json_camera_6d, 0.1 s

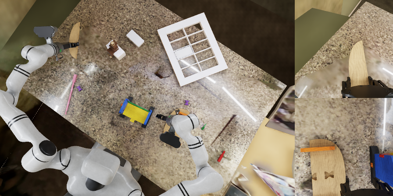R 87 113 1079, -19 5 98, -88 -45 -14, 61. L -413 -300 1127, 14 -37 92, 99 2 -15, 49. Camera 1163, 1 -11 -99
{"right": {"position": [0.087, 0.113, 1.079], "rotation": [-0.437, 0.890, -0.130, -0.880, -0.453, -0.143], "gripper": 0.061}, "left": {"position": [-0.413, -0.300, 1.127], "rotation": [-0.035, -0.928, -0.372, 0.989, 0.021, -0.146], "gripper": 0.049}}

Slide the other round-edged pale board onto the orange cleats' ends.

{"right": {"position": [0.089, 0.109, 1.068], "rotation": [-0.459, 0.877, -0.142, -0.854, -0.479, -0.201], "gripper": 0.062}, "left": {"position": [-0.405, -0.279, 1.105], "rotation": [-0.087, -0.935, -0.343, 0.972, -0.004, -0.236], "gripper": 0.007}}
